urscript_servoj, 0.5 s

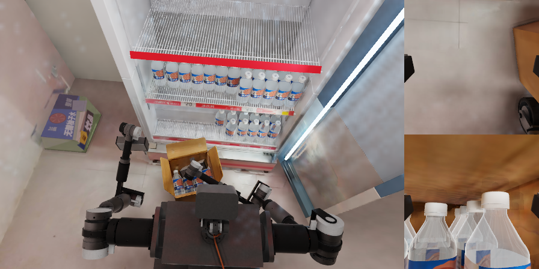R joints 135 -112 -150 -60 -5 89 38, 469 72 266, 57 -12 -81, 28 -90 33, 82. L joints -112 -88 103 -112 -10 132 -18, 467 411 398, 1 -1 -100, 0 -100 1, 82. Camera -99 44 1679, 48 0 -88, 4 -100 2
servoj([2.3508, -1.9528, -2.6172, -1.0426, -0.0942, 1.5600, 0.6602]) # right
rq_move(0) # right
servoj([-1.9461, -1.5332, 1.7933, -1.9624, -0.1687, 2.3002, -0.3134]) # left
rq_move(0) # left

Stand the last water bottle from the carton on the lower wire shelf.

servoj([2.3103, -1.9578, -2.6099, -0.9187, -0.1748, 1.4422, 0.6555]) # right
